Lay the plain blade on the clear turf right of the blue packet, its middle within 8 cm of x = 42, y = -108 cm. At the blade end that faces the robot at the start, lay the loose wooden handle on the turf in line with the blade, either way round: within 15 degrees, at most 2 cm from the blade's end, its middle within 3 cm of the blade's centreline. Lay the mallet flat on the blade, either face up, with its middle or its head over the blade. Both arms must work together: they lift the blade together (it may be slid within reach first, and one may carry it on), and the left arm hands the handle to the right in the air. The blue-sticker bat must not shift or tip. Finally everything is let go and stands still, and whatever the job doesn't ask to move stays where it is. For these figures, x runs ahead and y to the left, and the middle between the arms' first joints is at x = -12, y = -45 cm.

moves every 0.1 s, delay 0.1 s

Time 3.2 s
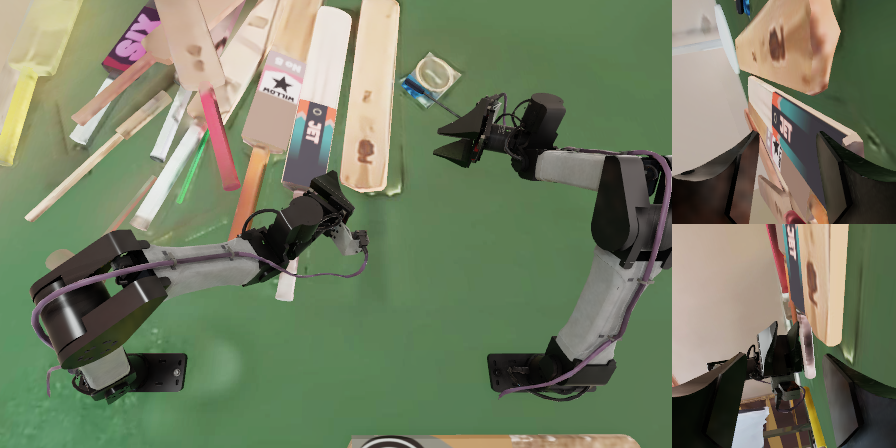C571 R558660358407515532511598484063 L500663333558540571474592470047

hold
hold
hold
hold
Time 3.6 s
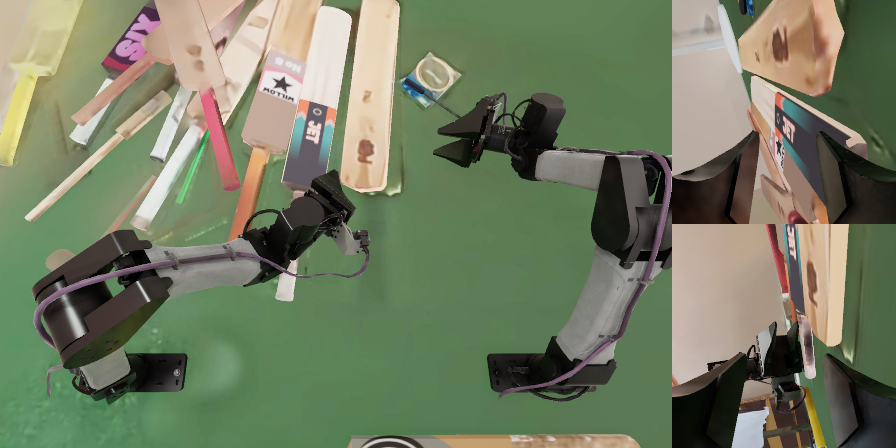C571 R558660358407515532511598484063 L501663334558539572474592471047

hold
L495502504500492500500
L489504507501485500500
L494512508500481500500
L499520507499479499500
L507525507498483498500
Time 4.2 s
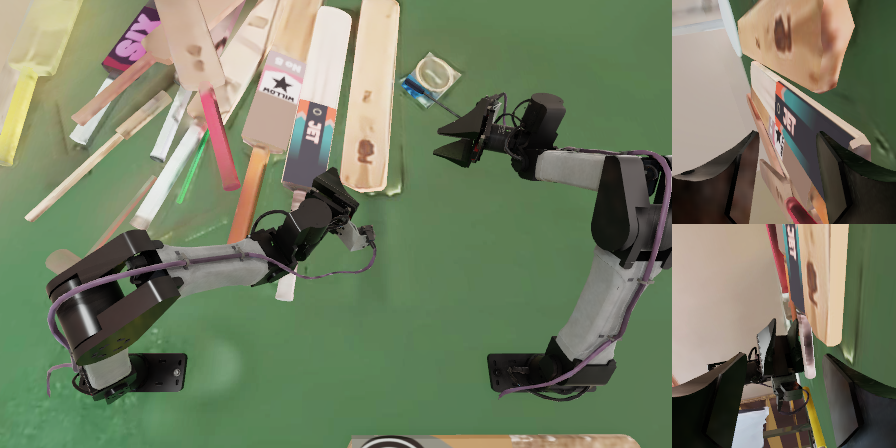C571 R558660358407515532511598484063 L501664336549537579477593471047

L510529507498487498500
L505533508497492500500
L500534510496494502500
L499528512496497502500
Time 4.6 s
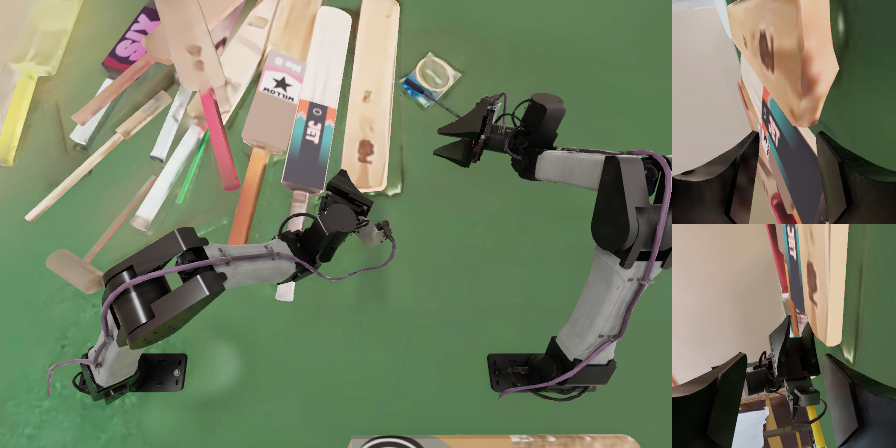C571 R558660358407515532511598484063 L506672338542536583481593469047

L501520515497498501500
L509511515497503500500
L512510516497508500500
L514510513496516501500
